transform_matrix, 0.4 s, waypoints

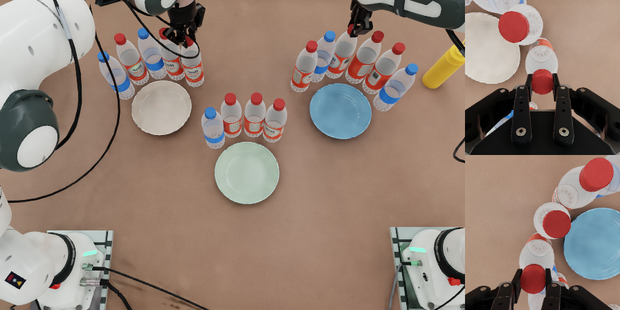R 615 -303 219, -1 0 -100, -100 -2 1, 32. L 591 173 218, 0 1 -100, 71 -71 0, 30. Camera -32 37 1048, 31 1 -95, -1 -100 -2
right matrix: 0.015 -1.000 -0.011 0.615 -1.000 -0.015 0.005 -0.303 -0.005 0.011 -1.000 0.219; gripper: 0.032
left matrix: 0.707 0.707 0.003 0.591 0.707 -0.707 0.009 0.173 0.008 -0.004 -1.000 0.218; gripper: 0.030

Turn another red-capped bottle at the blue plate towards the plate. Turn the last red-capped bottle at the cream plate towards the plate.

right matrix: 0.780 -0.626 -0.004 0.615 -0.626 -0.780 0.003 -0.305 -0.005 0.000 -1.000 0.236; gripper: 0.000
left matrix: 0.978 0.207 0.001 0.590 0.207 -0.978 -0.001 0.176 0.001 0.001 -1.000 0.234; gripper: 0.000
